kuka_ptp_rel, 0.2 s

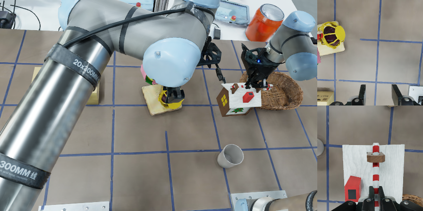R joints 83 -92 102 -101 -90 -101, 489 -298 273, 0 0 -100, 100 7 0, 9. L joints -115 -83 -84 -103 89 61, 338 73 434, -1 0 -100, -100 -7 1, 40. Camera 1 199 954, 49 -16 -86, -8 -99 14

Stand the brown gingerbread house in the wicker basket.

R: PTP_REL {A1 -0.27, A2 0.27, A3 -0.34, A4 0.07, A5 0.01, A6 -0.28}
R: GRIP(0.2)
L: GRIP(39.0)
